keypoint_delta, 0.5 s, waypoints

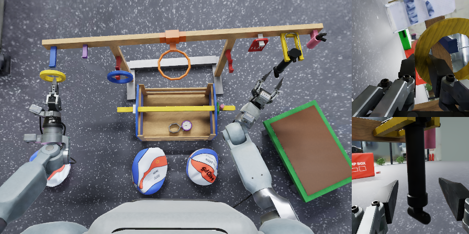R 404 903 394, 58 -18 80, 81 0 -59, 53. L -474 859 353, -7 0 100, 27 -96 2, 15. Camera 1213, -1 97 24, 100 1 0

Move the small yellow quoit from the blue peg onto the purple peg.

R499500500504501497496500502 L502499499496513500503487500
